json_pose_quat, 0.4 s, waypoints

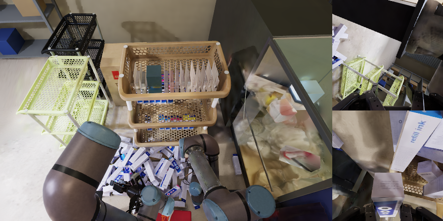R 387 -283 -366, 85 -28 -44, 16 95 -28, 41. L 118 238 37, 41 87 -27, -29 41 87, 60. Camera -114 -22 1028, 56 0 -83, -1 -100 -1
{"right": {"position": [0.387, -0.283, -0.366], "rotation": [0.504, -0.001, 0.848, -0.163], "gripper": 0.041}, "left": {"position": [0.118, 0.238, 0.037], "rotation": [0.260, -0.002, 0.798, 0.544], "gripper": 0.060}}

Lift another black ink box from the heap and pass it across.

{"right": {"position": [0.330, -0.126, -0.297], "rotation": [0.482, -0.222, 0.845, -0.064], "gripper": 0.000}, "left": {"gripper": 0.059}}
